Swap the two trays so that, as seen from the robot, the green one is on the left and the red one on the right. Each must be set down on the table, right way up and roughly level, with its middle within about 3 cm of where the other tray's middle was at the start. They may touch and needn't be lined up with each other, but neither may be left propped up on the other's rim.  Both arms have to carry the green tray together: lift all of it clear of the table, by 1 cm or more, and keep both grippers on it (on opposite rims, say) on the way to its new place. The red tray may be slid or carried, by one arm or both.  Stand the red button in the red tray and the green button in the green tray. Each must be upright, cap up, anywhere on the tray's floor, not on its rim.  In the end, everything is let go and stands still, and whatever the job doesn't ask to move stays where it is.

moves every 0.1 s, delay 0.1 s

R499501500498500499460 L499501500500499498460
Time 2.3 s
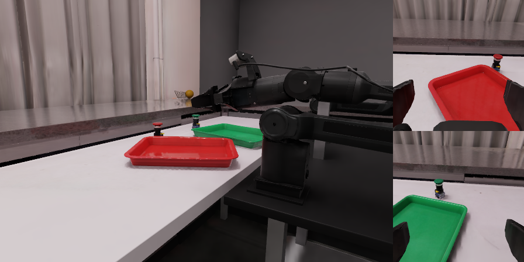C511 R582511519412518543544500590100 L509508400417518553554497584100

R499502501497501497460 L498502500499499496460
R497504503492502493460 L495504499498497491460
R495504504489503490479 L493505500497496486478
R493503506486504489491 L490502500498494483491
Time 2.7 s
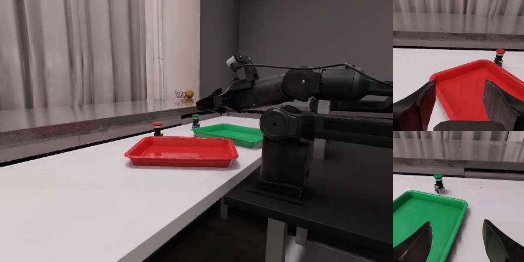C511 R582513519413525543545501589049 L509512399418525551552497586049

R491503506484504488500 L488495501500493483500
R489505507483505488500 L486493502501492483500
R488507508482505488500 L486494503501492482500
R487508508482506488500 L485496503501492482500
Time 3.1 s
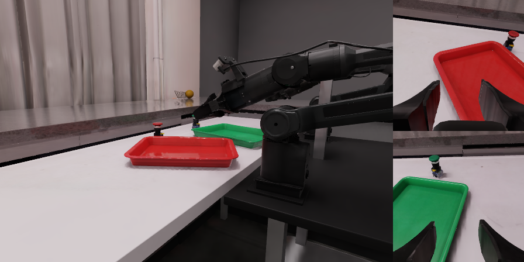C511 R580516520420544541549509587044 L506516398422545543544491590044

R487510508482506488500 L483497504501491482500
R486512508482506488500 L482500504501491482500
R486514509482506488500 L482501504502491481500
R486517508482506487500 L481504504502491481500
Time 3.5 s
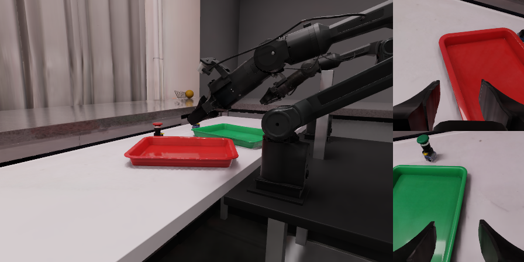C511 R576520522430563535557518580044 L502519398430563534531484594044

R485518508482506487500 L481505505502491482500
R487519506484506489500 L482506505502492483500
R489517505485506491500 L483506505502492485500
R493513503488505493500 L486503505503493488500
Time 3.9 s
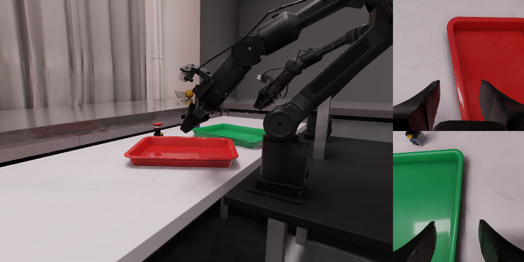C511 R571526525442577527564523573044 L497524399442577527518479596044

R496508501491503495500 L489501505503494490500
R499504499494502497500 L491500504503495492500
R500502498495501497500 L492499504503495493500
R501502497495501497500 L492498504503496494500
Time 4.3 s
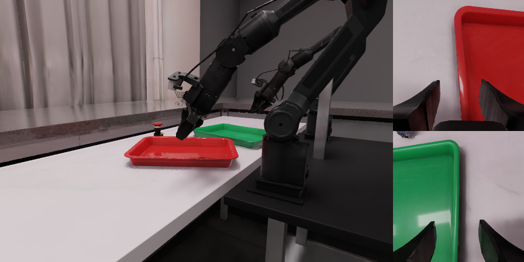C511 R569530526447582523568525569044 L494528399451584524509478597044

R501501497496501498500 L493497505503497494500
R502500497496501498500 L493497505503497494500
R502499497497501499500 L494497505503497494500
R502498497497501499500 L495495505502498496500
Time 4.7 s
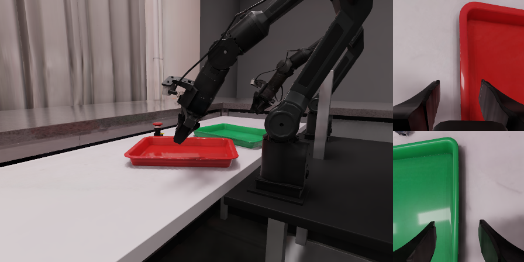C511 R569531526449583522569525568044 L493530398455587522504477597044

R503498497497500499500 L497493505502499498500
R503499497 L498491505
R503499496 L498490504
R502499496 L498490504
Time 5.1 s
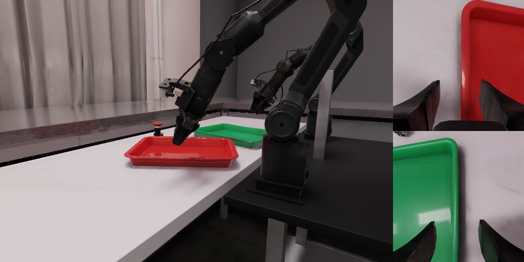C511 R569531526449583522569525567044 L492531399457587522502476597044

R502499496 L498490504
R502499496 L499491504
R502498496 L499491504
R502498496 L499491504
R502498496 L499491504
R502498496 L499491504
R502498496 L499492504
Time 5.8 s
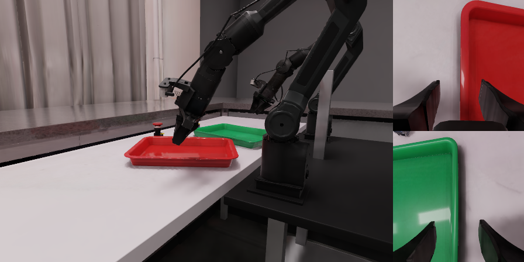C511 R569531526449583522569525567044 L492531399457588522502476597044

R502498496 L499493503
R502498496 L499495502
R502498498 L500496501
R501498499 L500497500
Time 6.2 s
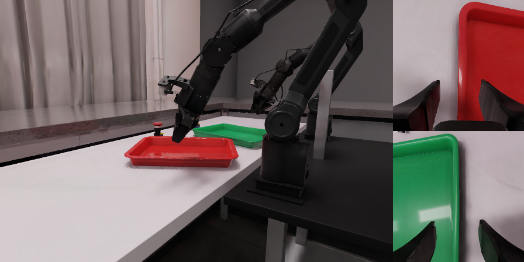C511 R569531526450584520570525567044 L492530399458588523501475597044

R501498499 L499497500
R500498499 L500497501
R500498499 L500497501
R500498499 L500497501
R500498499 L500497500
R500498499 L500497501
R500498499 L500497501
L500497501
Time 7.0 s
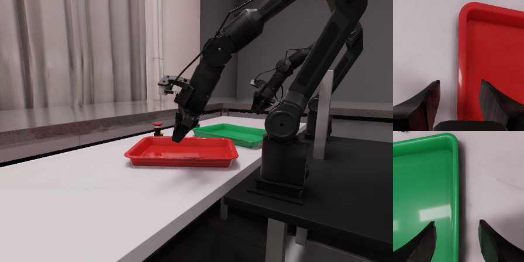C511 R569531526450584520570526567044 L492529399458588523501475597044

L499497500
L499497500
L500498500
L500498501
L499500502502501499500
L499502503502501498500
L500509507504502494500
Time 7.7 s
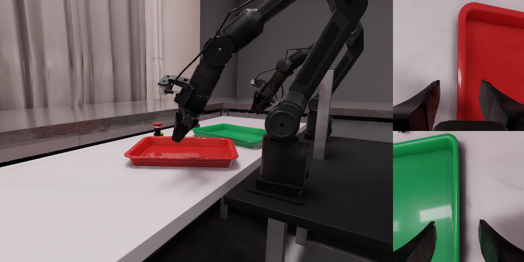C511 R570530525450584520570526567044 L492529399458588524502475597044

L501516510506503490500
L502521512507504487500
L503522513508504486500
L503516512506504489500
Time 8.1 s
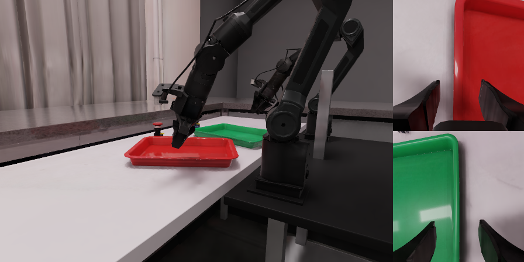C511 R570530525450584520570526567044 L491534402467590529501470595044

L504511510505503492500
L506516511504502494500
L509524512503501495500
L509526512502501497500
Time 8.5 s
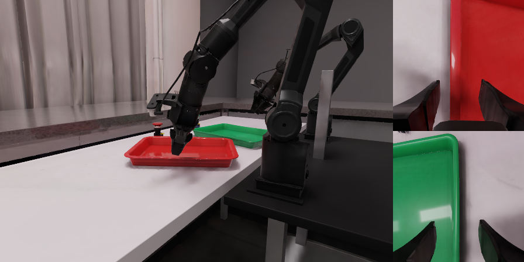C511 R570530525450584520570526567044 L491539404475591533501466594044

L509524511502501498500
L509516510502501498500
L508511509503501498500
L509507508503501497460
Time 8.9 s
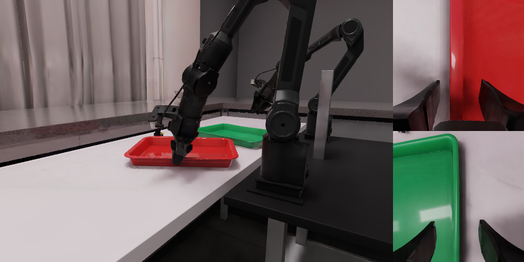C511 R570530525450584520570526567044 L491546406474591533501466594044

L509504506502501497460
L510503506502502497471
L510502506502502497484
L510503506502502497484
